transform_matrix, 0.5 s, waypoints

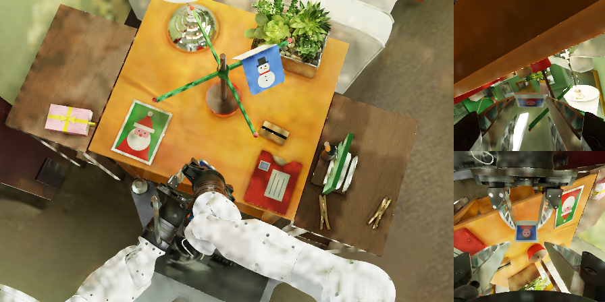R 418 72 114, 46 28 -84, 17 90 39, 74. L 405 95 59, 98 -17 -2, 17 91 39, 53. Camera 224 -60 1336, 20 9 -98, 39 -92 0
right matrix: -0.870 0.168 0.463 0.418 0.324 0.903 0.281 0.072 -0.371 0.394 -0.841 0.114; gripper: 0.074
left matrix: 0.051 0.167 0.985 0.405 0.386 0.906 -0.173 0.095 -0.921 0.389 -0.018 0.059; gripper: 0.053

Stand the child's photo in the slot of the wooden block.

right matrix: -0.867 0.171 0.468 0.426 0.326 0.905 0.273 0.081 -0.377 0.389 -0.841 0.085; gripper: 0.072
left matrix: 0.050 0.167 0.985 0.405 0.386 0.906 -0.173 0.095 -0.921 0.389 -0.019 0.059; gripper: 0.012
